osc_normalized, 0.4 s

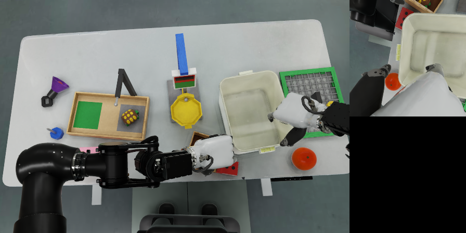R 341 -262 132, -18 9 -98, 95 28 -15, 60, tips 42 84 228, 50 164 224, 11 109 168, -6 123 161, -22 138 155. L 268 -94 75, 1 -21 -98, 54 -82 19, 46, tips -42 89 230, -51 154 229, -16 105 170, 1 120 164, 17 134 159. Camera 160 -10 869, 29 5 -96, 1 -100 -5

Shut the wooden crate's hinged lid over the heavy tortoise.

[0.000, 0.000, 0.000, 0.000, 0.000, 0.000, -0.26, 0.000, 0.000, 0.000, 0.000, 0.000, 0.000, 0.000, 0.000, 0.000, 0.000, 0.000, 0.000, 0.000, 0.000, 0.000, 0.030, -0.013, -0.064, 0.035, -0.076, -0.101, 0.05, 0.000, 0.000, 0.000, 0.000, 0.000, 0.000, 0.000, 0.000, 0.000, 0.000, 0.000, 0.000, 0.000, 0.000, 0.000]
